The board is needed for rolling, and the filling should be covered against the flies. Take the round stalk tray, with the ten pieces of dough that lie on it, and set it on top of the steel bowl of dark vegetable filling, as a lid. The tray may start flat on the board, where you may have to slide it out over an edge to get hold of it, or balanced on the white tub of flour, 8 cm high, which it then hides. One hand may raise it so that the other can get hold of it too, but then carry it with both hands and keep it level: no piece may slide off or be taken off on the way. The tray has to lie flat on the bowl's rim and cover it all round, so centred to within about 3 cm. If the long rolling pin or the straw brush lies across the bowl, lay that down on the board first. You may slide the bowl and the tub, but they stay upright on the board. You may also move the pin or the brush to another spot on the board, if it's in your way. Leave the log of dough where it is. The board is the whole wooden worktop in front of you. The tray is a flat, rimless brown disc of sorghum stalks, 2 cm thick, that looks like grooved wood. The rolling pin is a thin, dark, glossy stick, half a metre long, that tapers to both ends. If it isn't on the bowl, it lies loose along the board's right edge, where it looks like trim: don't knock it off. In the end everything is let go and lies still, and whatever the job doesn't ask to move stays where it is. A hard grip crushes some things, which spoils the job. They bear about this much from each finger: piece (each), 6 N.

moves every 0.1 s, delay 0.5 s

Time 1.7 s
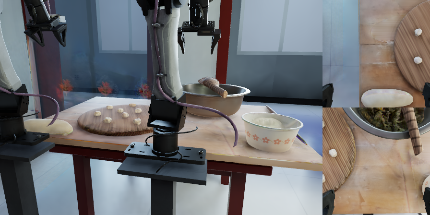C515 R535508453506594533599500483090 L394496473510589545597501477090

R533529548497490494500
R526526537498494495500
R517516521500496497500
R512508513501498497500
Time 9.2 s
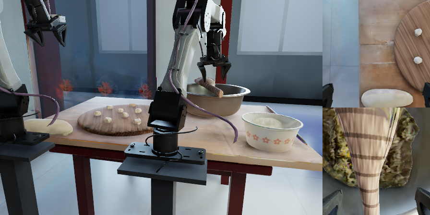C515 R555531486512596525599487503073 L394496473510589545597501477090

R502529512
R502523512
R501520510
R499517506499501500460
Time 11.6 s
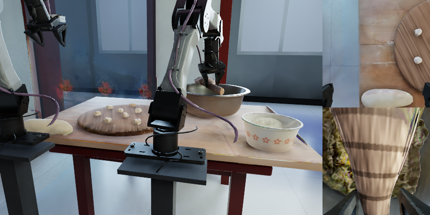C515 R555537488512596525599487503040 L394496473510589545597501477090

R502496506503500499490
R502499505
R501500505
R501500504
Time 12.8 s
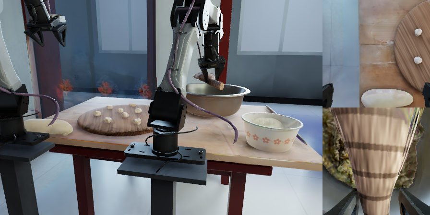C515 R554532487512596526599487503040 L394496473510589545597501477090

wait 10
R500501497499501500490
R500501494499503500490
R500501480499511500490
R501500466499520500490
R503495454500532499490
R508488451502541497490
R510487452503547496490
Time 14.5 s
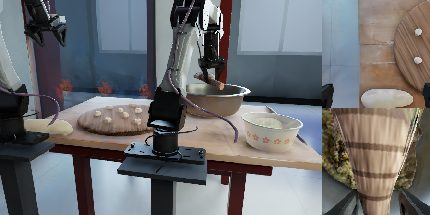C515 R554532487512596526599487502040 L394496473510589545597501477090

R513491452502551496490
R514494450501553497490
R514496447499554497490
R512497437498554498490
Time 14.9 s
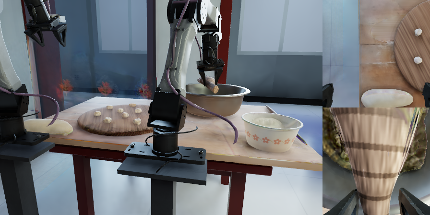C515 R551533475514597521598489481040 L394496473510589545597501477090

R510497430497554498490
R509518436496542497490
R508537447496530497490
R507555466495517497490
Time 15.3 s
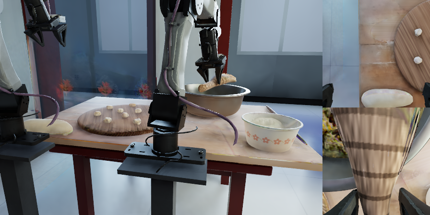C515 R552530461524596513575491434040 L394496473510589545597501477090

R510559483497510495490
R513552496500506493490
R515551501500504493490
R515546500499503494490
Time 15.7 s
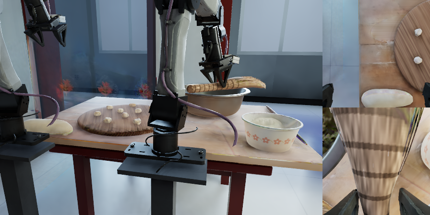C515 R552537443524597501545490411040 L394496473510589545597501477090

R514541499499503494490
R513532497498503494490
R512527495498503494490
R511519494497503495490
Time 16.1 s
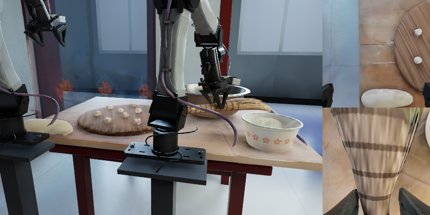C515 R551552440524597500541490409040 L394496473510589545597501477090

R509515491496502495490
R509510490495502496490
R507509488494502496490
R506508487494502497526
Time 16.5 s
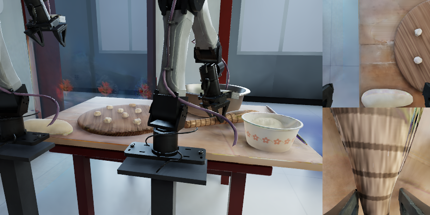C515 R552563442525597502541491409040 L394496473510589545597501477090

R506508486493502497526
R506508485493502497523
R504509484493502498500
R502509485493502499500
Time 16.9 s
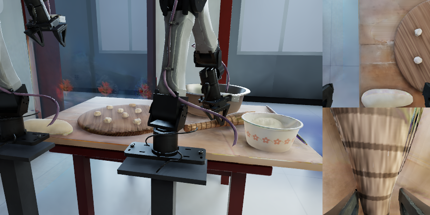C515 R553564444527596505540493409040 L394496473510589545597501477090

R501507488495502500500
R500504493497501500500
R500501495
R499501496
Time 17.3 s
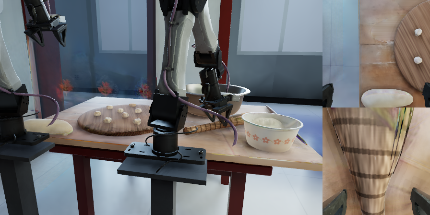C515 R554565443529596503540491409064 L394496473510589545597501477090

R499500497
R499500498
R498500498
hold
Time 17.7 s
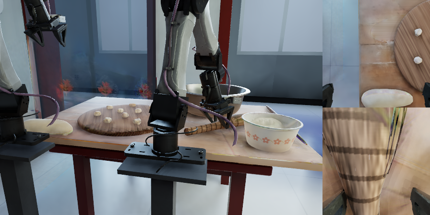C515 R555566441530595500539487409064 L394496473510589545597501477090

hold
hold
hold
hold
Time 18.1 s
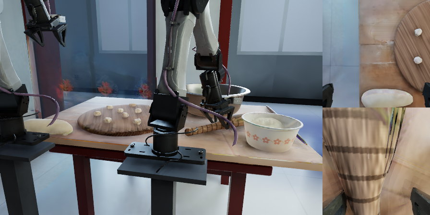C515 R555566440530595499538487409064 L394496473510589545597501477090

hold
R500494502 L499504503501498498500
R499488503 L498508506501496496500
R497465504 L494525519505488487500
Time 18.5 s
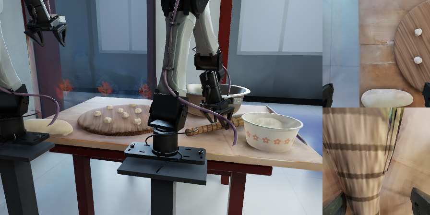C515 R554567439529596497538486409064 L394496474510589545597500478090

R495442508503500500500 L491537531509480477500
R471437510512499502460 L489544542515474466500
R443446507518497505460 L490538552521471460500
R415474499521495512460 L492527557525474456492
R405496495522495518475 L493518559528477455492
R410512497521494521487 L494512558527483456491
R415516504521492522500 L494512555525488457494
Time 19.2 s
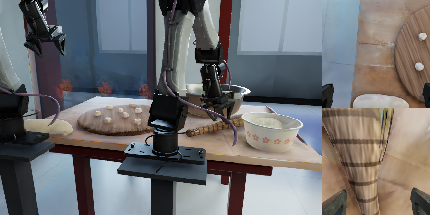C515 R554555440530595500537488408046 L390512477515588545599485496090

R434518512518492517500 L494510551523494460492
R449519517515492513500 L494507547522497462494
R470512520512495508500 L493507545521503463491
R483505521511497506500 L493509543519507464493
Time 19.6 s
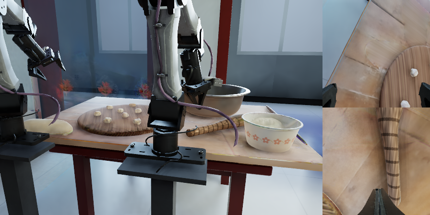C515 R523552435516597520545511412000 L385531491533567566578441521079

R491498520510498504500 L492517544516512465489
R493497517508498503500 L491519546515517466492
R494496513506498503500 L491522548514521471492
R494496511505498503500 L493527543511524475500
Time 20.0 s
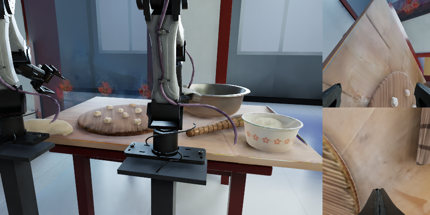C515 R509559433504596527550522416000 L382542502546546576551416520070

R494497510505498503500 L501524529509521484500
R494497510505498502500 L508523516506516491500
R495497508504498502500 L512512502504511496500
R496498506502498501500 L510505499504508499500
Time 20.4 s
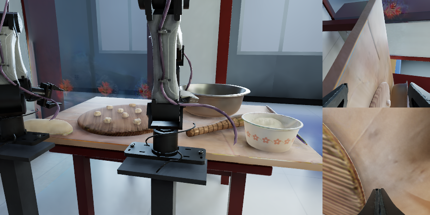C515 R509560435503595531549526417000 L378559518565521573516402513058

R498498503 L509500497503506500500
R499499502 L508500498503505500500
L506502497502504500500
L505502498502503500500
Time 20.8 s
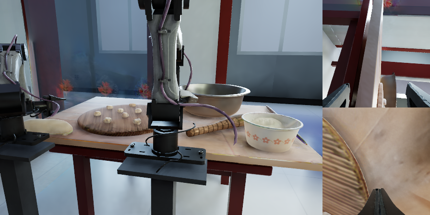C515 R508560437502594534549529418000 L376570527576508565504400507056

L505503497502503500500
R500498501 L505503498501503500500
R500498501 L505503498
R501498501 L503501499
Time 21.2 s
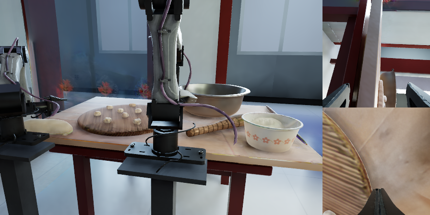C515 R507560438501594535550530418000 L377569527578506563504400505056

R501498501
R501498501
hold
hold
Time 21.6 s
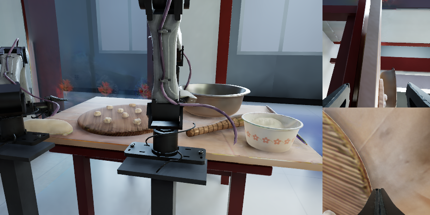C515 R507560438500594535550530419000 L378569526579506561504400504056

hold
hold
R501505499
R502509499
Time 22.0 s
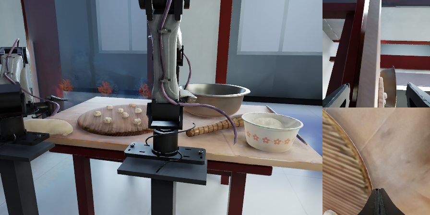C515 R507559438500594535550530419000 L379569526579506560504400504056

R502520499
R503530498
R498532500
R495526506
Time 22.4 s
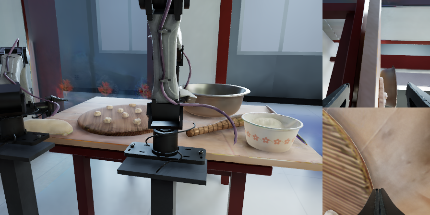C515 R507559438500594535550530419000 L379569526579506560504400504056

R491512515504501500500
R489505517505502500500
R489502516504503500500
R490500517503504500500
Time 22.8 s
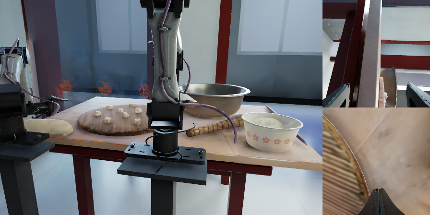C515 R507566437500595532551527418000 L379570526580506560504400504056

R490499518502504499500
R490499518503504499500
R486498522504503501500
R482498524504503502500
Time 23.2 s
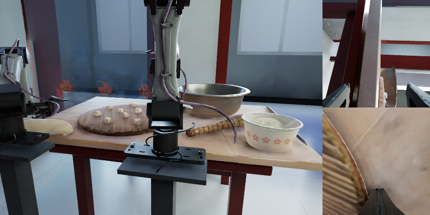C515 R503570440499594533552529420000 L379570526580506560504400504056

R478498527504502503500
R475498529505502503500
R472498531505502504500
R470498533505503504500
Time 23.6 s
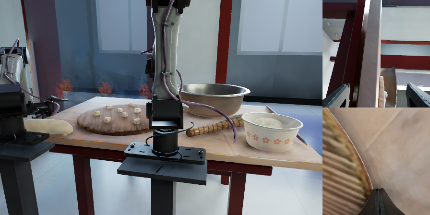C515 R501570444503595532552526419000 L379570526580506560504400504056

R469498535505503504500
R468498535505503504500
R468498534504503504500
R468499533504503504500
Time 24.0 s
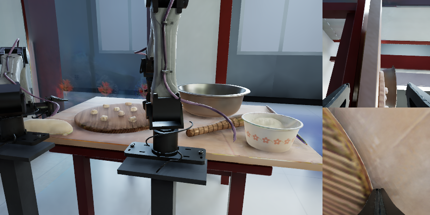C515 R495570449504595532553525419000 L379570526580506560504400504056

R468498533504503504500
R468498532504503504500
R468499532503503504500
R468499531503502503500
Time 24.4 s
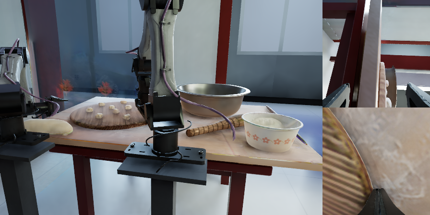C515 R486570459503595532553526419000 L379570526580506560504400504056

R469499531503502503500
R468500530503502503500
R469500530503503503500
R469499530503503503500
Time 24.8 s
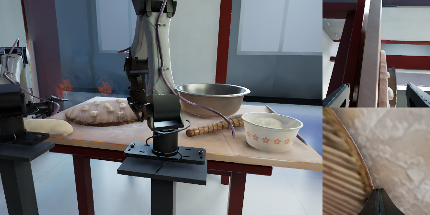C515 R477570468502594533552527419000 L379570526580506560504400504056

R473499527503503502500
R476500524502502502500
R483501517502502502500
R488501512502502502500
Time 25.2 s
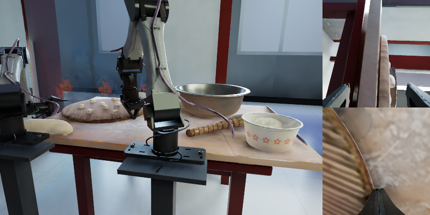C515 R469570476502594533552527419000 L379570526580506560504400504056

R495501503502502502500
R500501499502502502500
R505498493502502501500
R511495487
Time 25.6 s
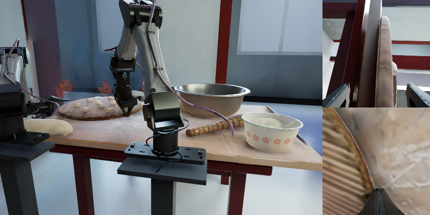C515 R462569483501594534552528419000 L379570526580506560504400504056

R510493488
R508494493
R503495498
R503497498
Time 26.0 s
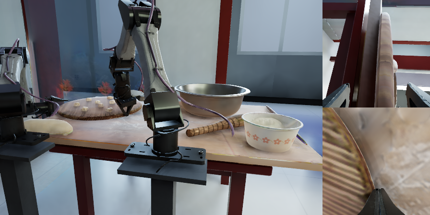C515 R463570482501594534551528419000 L379570526579506560504400504056

R503497498
R503497498
R503497499
R502497500
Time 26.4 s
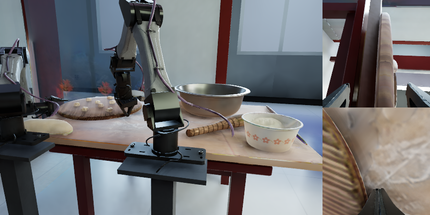C515 R464569480501594534551529419000 L379570526579506560504400504056

R501499501
hold
hold
hold
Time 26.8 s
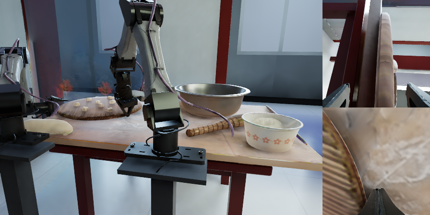C515 R464568479501594534551529419000 L379570526579506560504400504056

hold
hold
R502498498503500500500 L502500499501500500484
R504495496505501499500 L504500499501500500484
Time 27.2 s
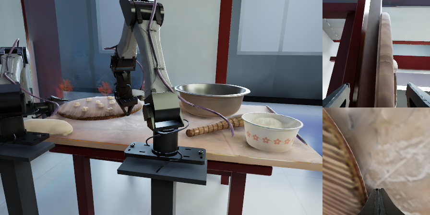C515 R464568480501594535550530419000 L379570526579506560504400504056

R505483492518504499514 L504500499500500500474
R504469492531506498507 L504502498500500500481
R498461494542509500511 L504502498499500499468
R488455503549511503505 L504503498498500499476
R482455512552514508518 L504507497496500498483
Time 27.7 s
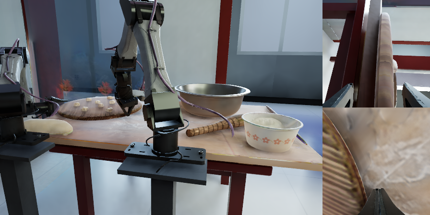C515 R465569478501593536550531419000 L379569526579505561504400503041

R483455514551516512513 L504506497497500499483
R481454514550518518521 L504505497497500499483
R480452512548518522515 L504503497497500499490
R477458507545518526522 L504495497497500498490
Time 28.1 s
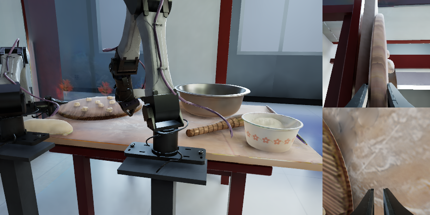C515 R466562469504576565546556431017 L379568527579505561505400501017

R476463502541518529514 L504487497498500497490
R477474499533515527509 L503475498498501495490
R480483498526512524500 L502463500499501493490
R488488501518509517500 L501451502499502492490
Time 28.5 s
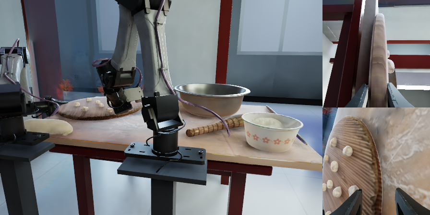C515 R461555470506547588533582454040 L379568526579505561505400501017

R493492502512506512500 L500441503500502492490
R498494501508504507500 L499437504502502495490
R497498500505502504500 L499436505504502497490
R496501500502501502500 L498443505504502499490
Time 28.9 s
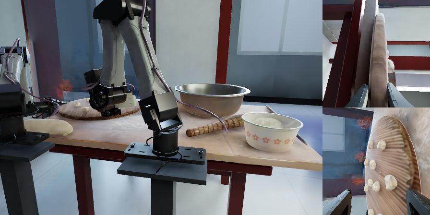C515 R452551469510518598507598481056 L380567525578503562502400503017

R496503500 L497450505505502500490
R495504500 L497458504504501500490
R495504500 L496464504503501499490
R496504499 L496466504503501499490
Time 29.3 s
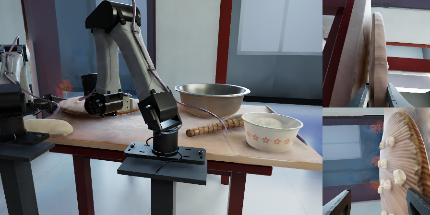C515 R452549469513511599499599489056 L380560525579501562496400506016

R497503499 L496466504503501499490
L496466504504501500490
L497467504504501500490
L497471503504501501490
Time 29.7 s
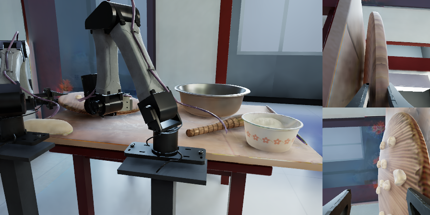C515 R452549470513511599498599490056 L380557525579500561496400505016

L498481502
L498493501
L499502501
L499504501
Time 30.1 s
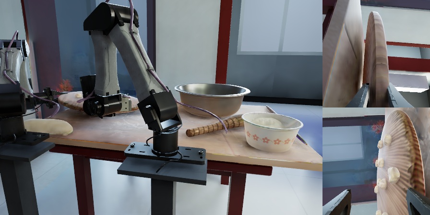C515 R451549469513511599498599489056 L380553526579499561496400505016

L499504502
L498504502
L498504502
L499504502
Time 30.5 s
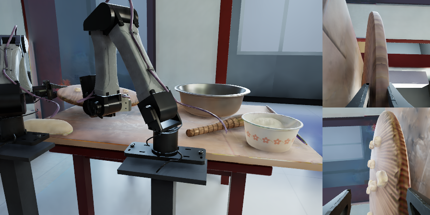C515 R451549469513511599498599489056 L381547525581498559497400502016

L499505502
L499505501
L499504501
L499504501
L500504500
